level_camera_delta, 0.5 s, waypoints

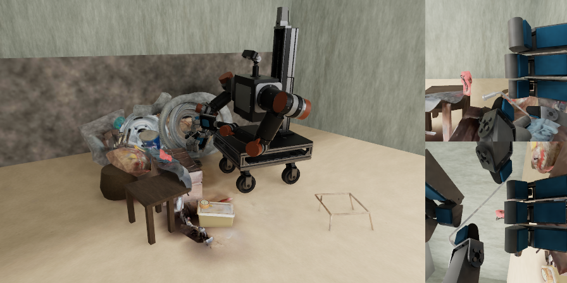R -186 670 1859, -51 -46 -73, -18 -77 61, 0, tips -98 -74 129, -81 -82 112, -50 -88 92, -27 -104 89. L -131 605 1840, -66 19 -73, -69 -53 49, 0, tips -99 77 128, -82 87 113, -49 88 91, -24 103 81. Camera 1035, 0 34 94, 100 0 0

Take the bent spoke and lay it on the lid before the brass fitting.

R500500501500501500524t500506504i489483516m485474531r486474531 L499499500t500500500
